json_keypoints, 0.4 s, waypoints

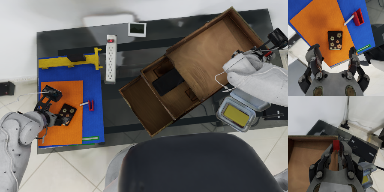R 477 -496 215, 41 -74 -53, -87 -49 1, 20. L 346 376 103, 29 -18 -94, -52 -85 0, 86. Camera 185 28 1056, 20 -2 -98, -11 -99 0
{"right": {"points": [427.9, -407.1, 278.8, 494.8, -486.2, 214.9, 459.6, -505.9, 215.2]}, "left": {"points": [311.6, 397.2, 215.4, 318.7, 330.3, 102.7, 374.1, 420.9, 102.5]}}

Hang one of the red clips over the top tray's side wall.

{"right": {"points": [429.7, -407.0, 272.2, 485.3, -492.5, 208.1, 467.8, -502.3, 209.1]}, "left": {"points": [311.5, 397.0, 215.6, 318.5, 330.2, 102.9, 374.0, 421.0, 102.7]}}
